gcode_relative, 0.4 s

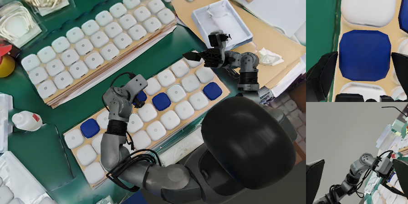R 307 -101 186, 38 83 40, 54 16 -83, 82. L 320 111 24, 7 -42 -90, -98 -20 1, 68. Camera 97 150 758, 23 -11 -97, -48 -88 -1

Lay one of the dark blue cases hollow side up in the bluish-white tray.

T2 G91 G1 X0.3 Y0.7 Z0.0 A0.0 B0.1 C0.0 S49.0
